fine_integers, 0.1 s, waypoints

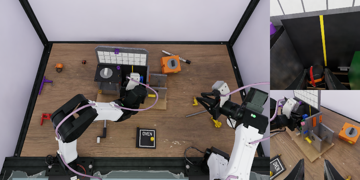R 214 -244 267, 65 66 -37, 71 -70 0, 23. L 381 44 127, 95 5 -30, 2 -99 -13, 22. Camera -178 25 979, 51 -1 -86, 0 -100 1
21447,-24390,26716,-21208,-8839,-14308,2316,38107,4368,12703,-24414,919,-17915,2167

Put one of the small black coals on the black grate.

21497,-24378,26644,-21170,-8825,-14323,2231,38061,4627,12590,-24363,762,-18004,2976
